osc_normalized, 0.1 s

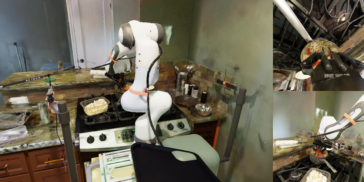R 558 39 145, 29 -5 -96, 78 60 20, 21. Camera -775 261 653, 90 -24 -37, -26 -97 0

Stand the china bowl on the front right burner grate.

[0.000, 0.000, 0.003, 0.000, 0.000, 0.000, 0.51]
